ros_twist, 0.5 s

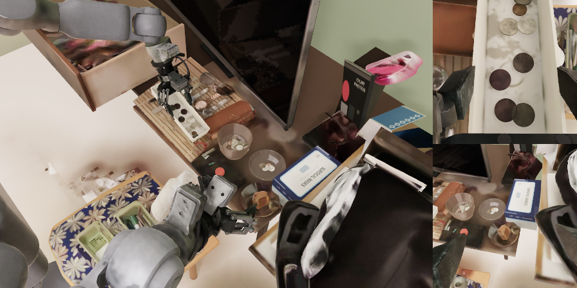R 425 -344 375, 79 20 -58, 25 -97 1, 88. L 626 94 108, -2 -42 -91, -100 4 0, 69. Camera 142 -593 1037, 41 44 -80, 73 -68 0

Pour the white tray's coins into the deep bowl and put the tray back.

right_twist: {linear: {x: 0.000, y: 0.000, z: 0.000}, angular: {x: 0.00, y: 0.00, z: 0.00}}
right_gripper: {position: 0.088}
left_twist: {linear: {x: 0.003, y: -0.003, z: 0.048}, angular: {x: 0.03, y: -0.01, z: 0.00}}
left_gripper: {position: 0.050}
